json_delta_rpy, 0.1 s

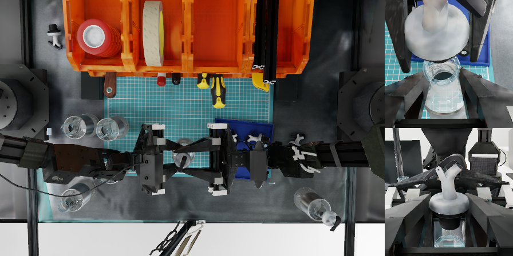R -113 23 195, -2 97 22, 100 2 -1, 31. L -114 22 125, 0 -84 -54, -100 0 -1, 25. Camera -1 4 866, -7 0 -100, 1 -100 0

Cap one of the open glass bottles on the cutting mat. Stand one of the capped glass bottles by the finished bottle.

{"right": {"position": {"x": 0.1, "y": 0.2, "z": 0.7}, "grip": 0.36}, "left": {"grip": 0.22}}
